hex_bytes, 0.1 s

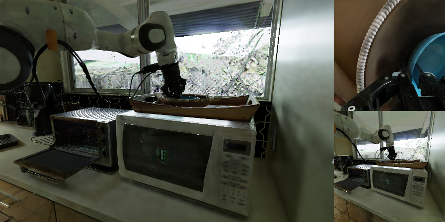R 47 92 718, 22 96 17, 75 -28 59, 16. Camera 447, 0 19 98, 100 0 0

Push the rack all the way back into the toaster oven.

7FE7E1721800800800D2A
